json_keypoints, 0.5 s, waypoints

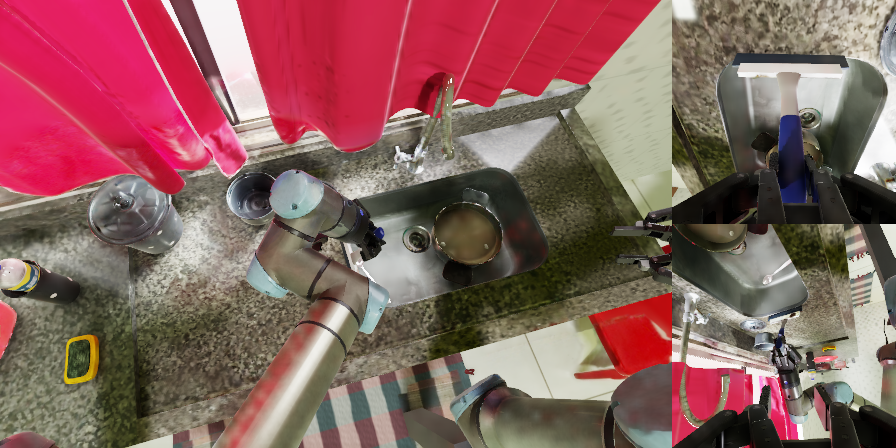R 354 -512 356, 39 82 -41, -89 45 5, 45. L 531 -172 157, -4 -51 -86, 100 1 -5, 26. Camera 289 -16 919, 36 -9 -93, -25 -97 0
{"right": {"points": [307.3, -611.3, 405.4, 383.1, -526.8, 354.8, 325.2, -497.9, 357.8]}, "left": {"points": [535.7, -110.8, 260.6, 554.6, -171.7, 156.3, 508.1, -172.0, 158.4]}}

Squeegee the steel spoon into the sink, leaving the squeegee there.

{"right": {"points": [307.2, -611.2, 405.4, 382.9, -526.6, 354.8, 325.1, -497.8, 357.8]}, "left": {"points": [536.1, -143.9, 258.9, 541.7, -206.2, 156.0, 521.7, -206.3, 157.0]}}
